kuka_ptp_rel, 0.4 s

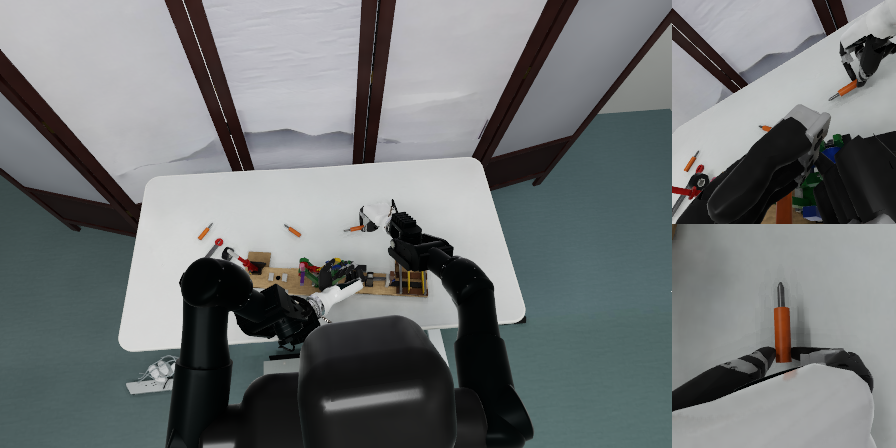R joints 75 -4 -30 37 -41 -4 -1, 563 -103 34, -6 50 -87, 99 10 -1, 12, tips -18 144 184, -14 176 188, -25 143 149, -46 148 144, -68 151 138. L joints -116 -3 46 -113 145 -30 35, 395 -14 174, 89 16 -43, -10 -85 -52, 15, tips 45 123 189, 45 179 195, 49 130 149, 69 135 140, 89 138 130. Camera -7 12 1143, 47 -3 -88, -7 -100 0

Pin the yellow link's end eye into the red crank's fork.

R: PTP_REL {A1 0.12, A2 -0.14, A3 0.02, A4 0.02, A5 0.00, A6 0.09, A7 0.10}
R: GRIP(0.0)
L: GRIP(0.0)
